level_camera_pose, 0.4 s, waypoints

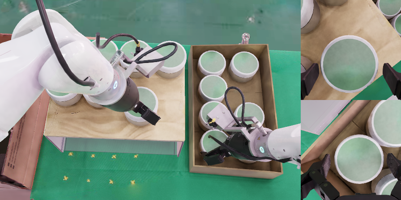R 183 904 248, -26 93 27, 74 1 67, 96. L -26 733 295, 21 95 22, 75 -1 -66, 96. Camera 969, 0 92 39, 100 0 0
R546726312474593527574501567096 L493683324521595522575499434096

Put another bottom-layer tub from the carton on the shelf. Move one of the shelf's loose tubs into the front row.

R546729312474593527574501568096 L495686325521595523575500433096
